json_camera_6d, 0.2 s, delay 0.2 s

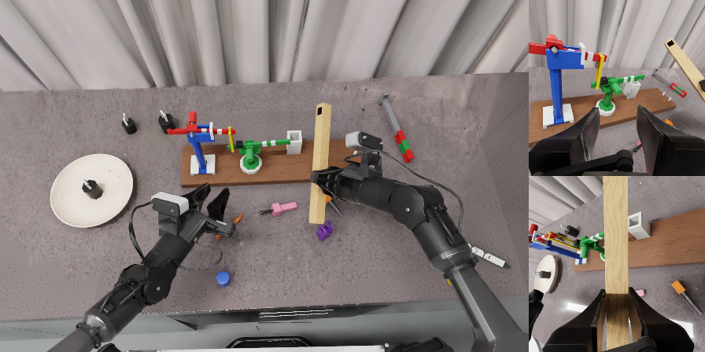R 117 1 754, -52 -19 83, 82 15 55, 22. L -98 36 754, 44 -65 63, 89 23 -38, 40. Camera 852, 0 -45 -89
{"right": {"position": [0.117, 0.001, 0.754], "rotation": [0.231, -0.970, -0.072, 0.821, 0.155, 0.550], "gripper": 0.022}, "left": {"position": [-0.098, 0.036, 0.754], "rotation": [-0.100, -0.728, -0.679, 0.894, 0.233, -0.383], "gripper": 0.040}}

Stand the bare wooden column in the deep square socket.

{"right": {"position": [0.085, -0.014, 0.736], "rotation": [0.188, -0.970, -0.156, 0.765, 0.045, 0.643], "gripper": 0.000}, "left": {"position": [-0.082, 0.045, 0.731], "rotation": [-0.089, -0.784, -0.614, 0.848, 0.264, -0.460], "gripper": 0.040}}
